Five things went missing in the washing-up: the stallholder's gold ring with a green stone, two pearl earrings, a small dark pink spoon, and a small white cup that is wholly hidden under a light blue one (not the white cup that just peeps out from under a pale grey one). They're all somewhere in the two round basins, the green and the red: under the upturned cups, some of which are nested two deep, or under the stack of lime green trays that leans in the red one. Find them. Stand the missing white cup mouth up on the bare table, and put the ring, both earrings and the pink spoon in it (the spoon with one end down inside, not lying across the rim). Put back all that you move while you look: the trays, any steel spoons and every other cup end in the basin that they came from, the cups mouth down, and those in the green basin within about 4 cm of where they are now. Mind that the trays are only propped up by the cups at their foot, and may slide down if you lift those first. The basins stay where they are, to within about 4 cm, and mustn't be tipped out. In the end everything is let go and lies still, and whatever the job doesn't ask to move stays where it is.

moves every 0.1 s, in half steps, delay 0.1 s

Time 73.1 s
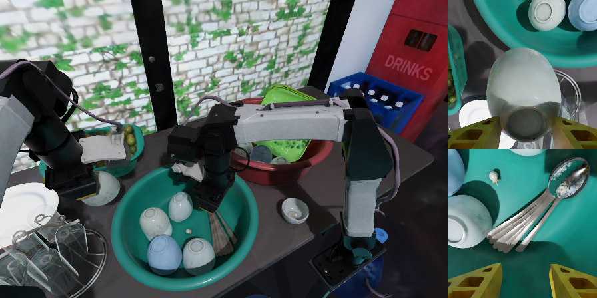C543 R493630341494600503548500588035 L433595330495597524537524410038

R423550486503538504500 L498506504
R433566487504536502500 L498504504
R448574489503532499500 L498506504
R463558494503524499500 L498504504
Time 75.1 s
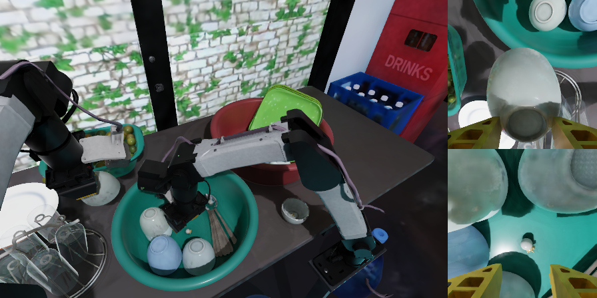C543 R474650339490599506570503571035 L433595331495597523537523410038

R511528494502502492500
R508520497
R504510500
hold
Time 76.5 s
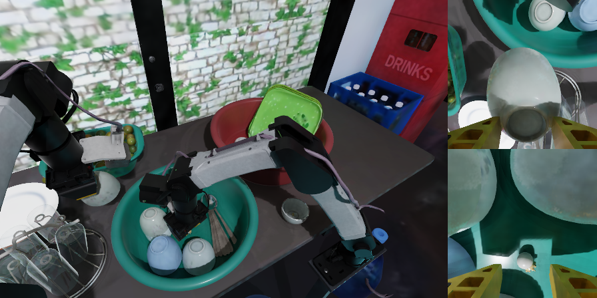C543 R475659339493599507571500571035 L433595331495597523537523410038

R498520504
R498520504
R501514503
R503506504
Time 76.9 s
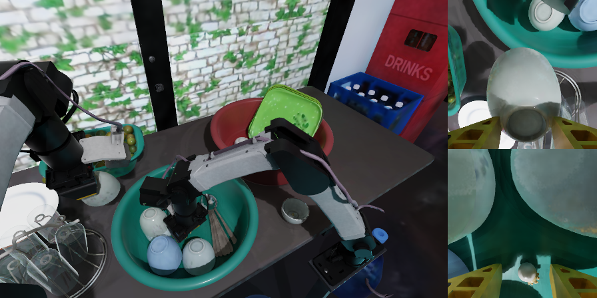C543 R475661339493599507571500571035 L433595331495597523537523410038

hold
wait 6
R499500502500500500495
R500500500500500500495
R500500500500500500493
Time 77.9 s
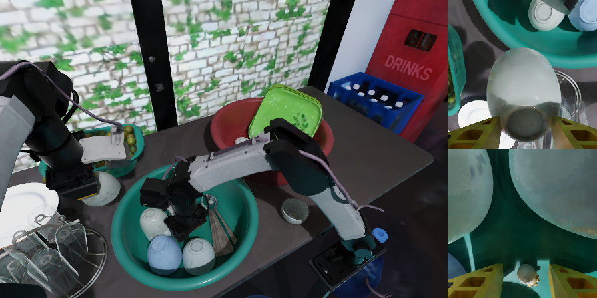C543 R475662339494600507571499571032 L433596331495597523537523410038

R500500500500500500493
R500500500500500500493
R500500500500500500493
R500500500500500500493
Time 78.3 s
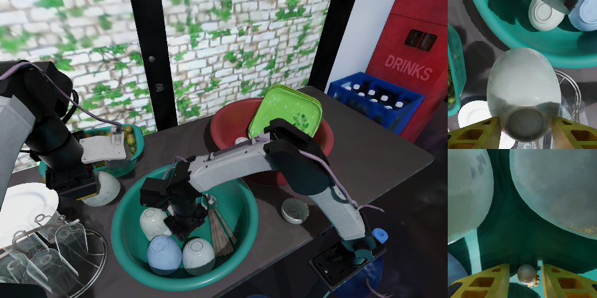C543 R475662339493600507571499571023 L433596331495597523537523410038

R500500500500500500493
R500500500500500500493
R500500500500500500494
R500500500500500500494
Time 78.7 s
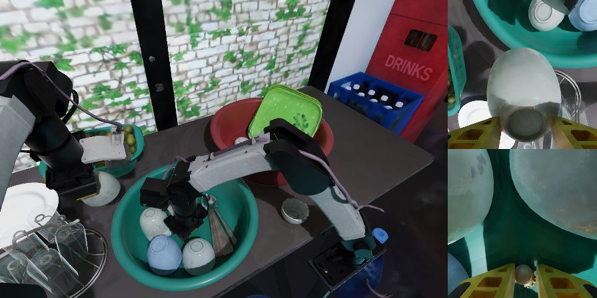C543 R475662339493600507571499571015 L433596331495597523537523410038

R500500500500500500495
R500500500500500500506
hold
hold
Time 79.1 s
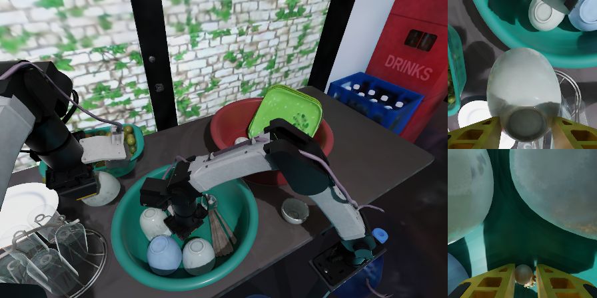C543 R475662339493600507571499571015 L433596331495597523537523410038

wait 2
R493490501499500502500
R488480503500500504500
R486464502
R487450500
R481420502501494507500
R479398503500490509500
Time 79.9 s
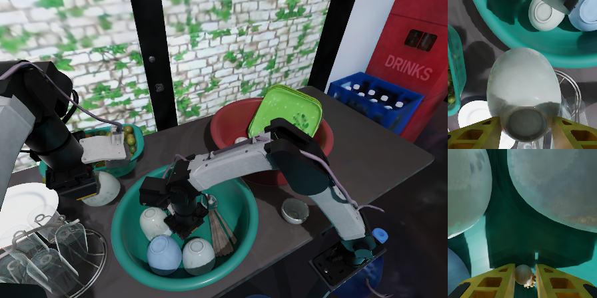C543 R476660339496600507571498571015 L433596331495597523537523410038

R474380503501488512500
R472396503500490515500
R481392502500488515500
R496384503499484513500
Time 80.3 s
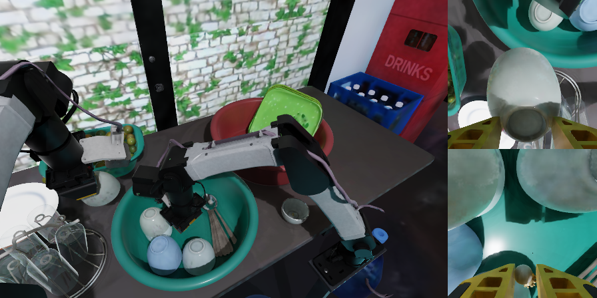C543 R475652339497600507567497574015 L433596331495597523537523410038

R500368504500480515500
R490384507500486520500
R513398510498482519500
R541412512496476514500
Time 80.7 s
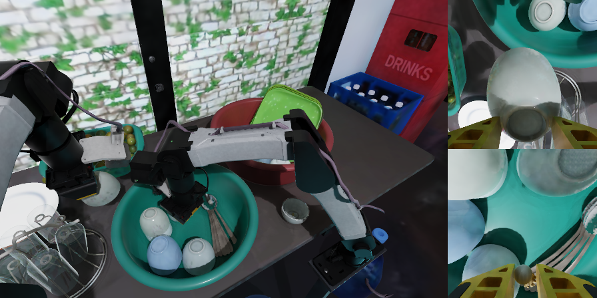C543 R477640339498600507560496580015 L433596331495597523537523410038

R567416512496472509500
R579432510496470505500
R584452508496468505500
R589468508495468502500
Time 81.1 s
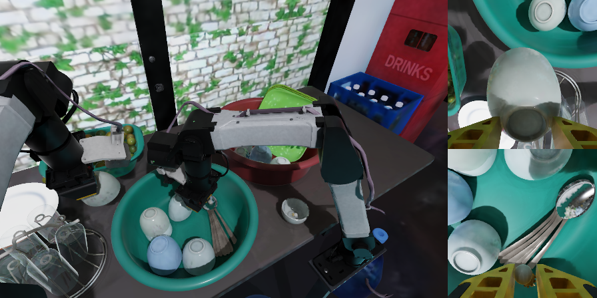C543 R487631342496600506550496586015 L433596331495597523537523410038

R562472505494474504500
R555470506495474506500 L526512506496500500490
R562474505495474506500 L553524509492500498490
R580474508495472506500 L576534513487500499490
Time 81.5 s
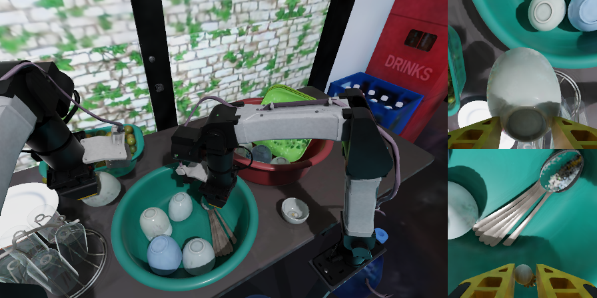C543 R500631344500600504538496592015 L434596331495597522537522410038

R553472505498478510500 L557526511490498498490
R554474503498476510500 L553524509492494498490
R562480505497472507500 L559526510492494498490
R580480508496470505500 L576532511490496498490
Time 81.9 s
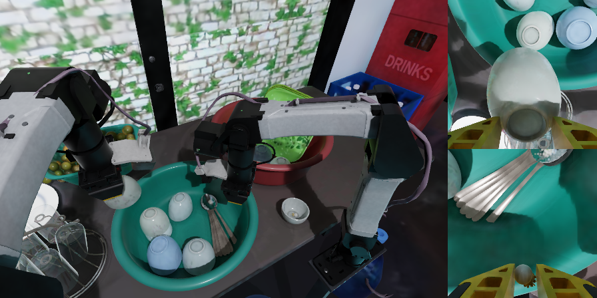C543 R512630345500600503528497596015 L444601333497599517536517408038

R555476506497476507500 L558526509492494498490
R556478502495474506500 L556526508492494498490
R568484501494472504500 L561526511492494498490
R582486503495470502500 L577532514490496498490
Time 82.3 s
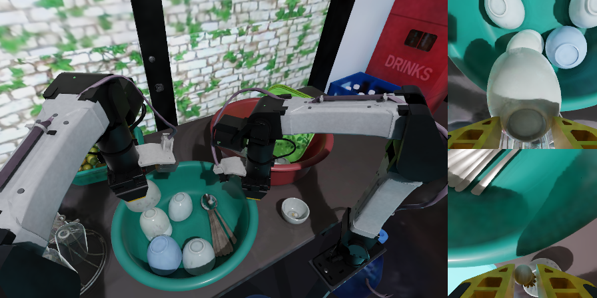C543 R521629348500600503518497598015 L453605334498599512536512408038

R560482499496476505500 L558522512495494497490
R557486500496474505500 L558516514497494496490
R568492501496472505500 L563512516498494495490
R582492503495470502500 L578522521496496494490
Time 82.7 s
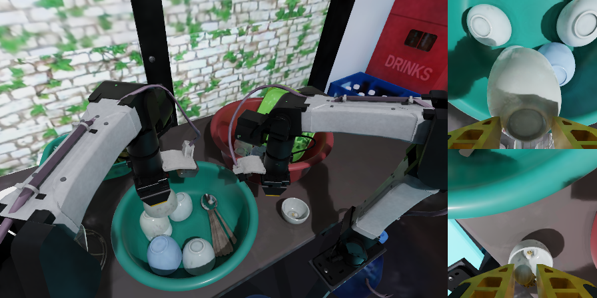C543 R534629350501600502506498600015 L464612336497600504537505407037

R558488498496474505500 L563516516496496494490
R549508499496472505500 L546530510498496495490
R554528498496472505500 L533544509498496495490
R564538499496472503500 L530566501493498497490
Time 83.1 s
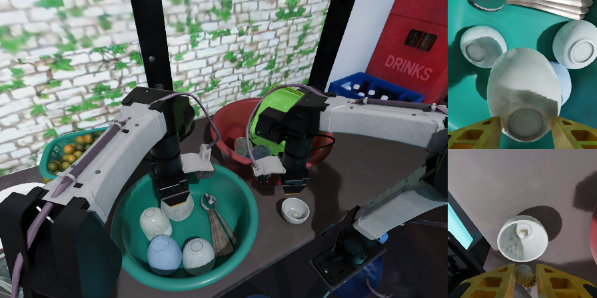C543 R546631351504600500495500600015 L472618339498600502537503407037

R538520498497476505500 L524552491490498498490
R520532496499480506500 L519558491493500497490
R507552499500486509500 L515566492
R513566495497490505500 L512572488
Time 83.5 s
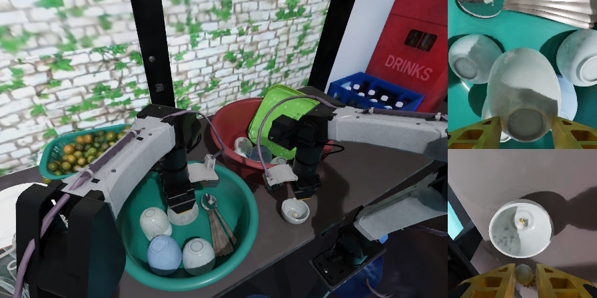C543 R553638352504600500485501599015 L474630340498600500538501408037

R510546493497492505500 L511546485
R503518493497494505500 L512532488
R497502496497496505500 L514528493
R495496497499500506500 L513528491
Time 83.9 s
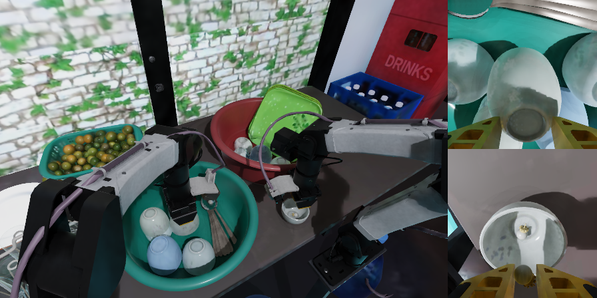C543 R555646352504600499481501598015 L474640339497600499538500408037

R495496497499500506500 L514522493
R495496497 L514518493
R495494497499500506500 L514516493
R495494497499502506500 L512516492
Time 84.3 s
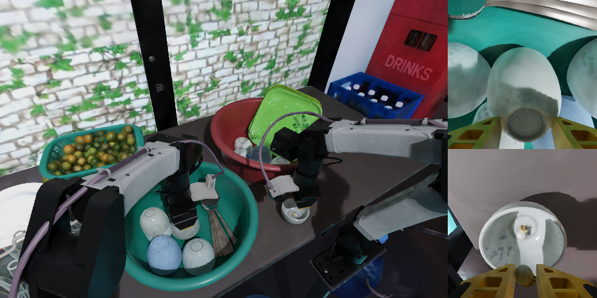C543 R555646352504600499480501598015 L474645339498600499538500408037

R495494497 L514516493
R496496498 L514510493
L514512493
L514514493
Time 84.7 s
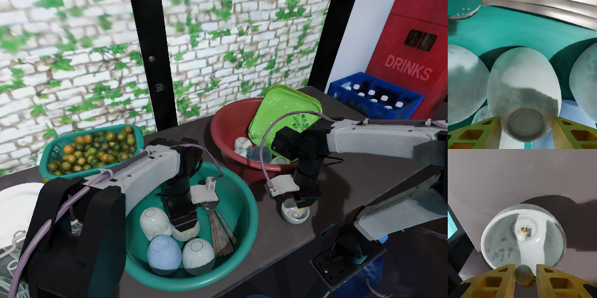C543 R554646351502600499481501598015 L474647339498600500538501408037

L514512493
L513508491
L514506493
L514504493
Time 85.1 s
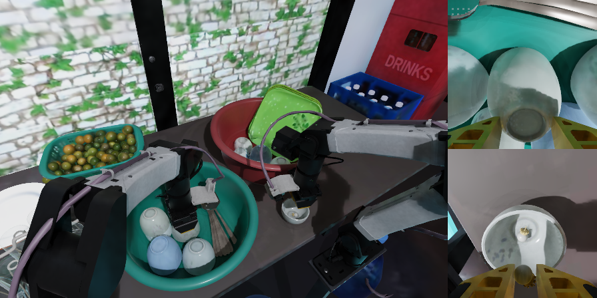C543 R554646351501600499481501598015 L474648339498600500538501408037

L514504493
L514504493
L511504494
L508502497
